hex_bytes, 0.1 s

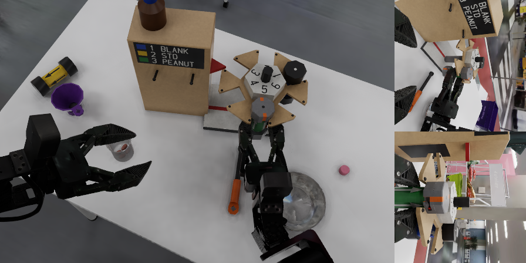R 135 717 383, 0 0 100, 100 0 0, 32. L -102 633 269, 78 45 44, 50 -4 -86, 61. Camera 826, 0 90 44, 100 0 0

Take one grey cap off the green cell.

8008418067F78007FECA483282684F7A382983258A
